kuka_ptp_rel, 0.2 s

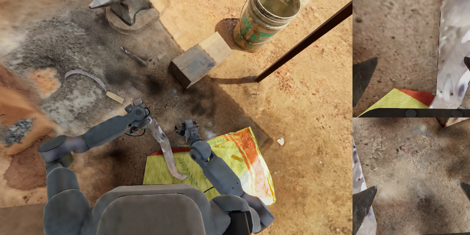R joints -76 51 3 117 44 -41 29, 400 -171 225, 63 14 -77, 27 -96 5, 101. L joints 22 -60 45 -88 -138 -7 -80, 383 94 150, -1 4 -100, 63 -78 -4, 101. Camera 152 -6 1320, 25 -11 -96, -2 -99 10

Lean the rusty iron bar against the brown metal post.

R: PTP_REL {A1 11.36, A2 -4.87, A3 -12.71, A4 -1.21, A5 12.83, A6 -0.26, A7 8.35}
L: PTP_REL {A1 -0.95, A2 4.58, A3 1.83, A4 -4.04, A5 -0.30, A6 -1.48, A7 1.10}
L: GRIP(101.4)
